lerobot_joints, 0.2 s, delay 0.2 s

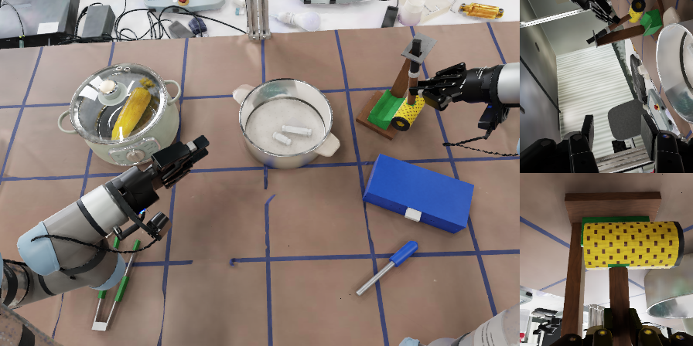R joints 60 -67 110 -142 -40 -258, 671 -366 152, 48 62 -62, -79 61 1, 17. L joints -75 -114 -143 63 24 117, 476 112 260, 63 -77 -10, 12 22 -97, 45. Camera 174 -15 800, 41 3 -91, -2 -100 -5
{"right_j1.pos": 60.0, "right_j2.pos": -67.4, "right_j3.pos": 110.3, "right_j4.pos": -142.3, "right_j5.pos": -39.6, "right_j6.pos": -258.1, "right_grip.pos": 20, "left_j1.pos": -74.6, "left_j2.pos": -113.9, "left_j3.pos": -143.2, "left_j4.pos": 63.2, "left_j5.pos": 23.8, "left_j6.pos": 116.8, "left_grip.pos": 51}

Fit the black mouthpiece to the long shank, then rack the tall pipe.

{"right_j1.pos": 58.9, "right_j2.pos": -60.0, "right_j3.pos": 113.0, "right_j4.pos": -158.4, "right_j5.pos": -23.7, "right_j6.pos": -253.9, "right_grip.pos": 0, "left_j1.pos": -74.6, "left_j2.pos": -113.9, "left_j3.pos": -143.2, "left_j4.pos": 63.2, "left_j5.pos": 23.8, "left_j6.pos": 116.8, "left_grip.pos": 51}
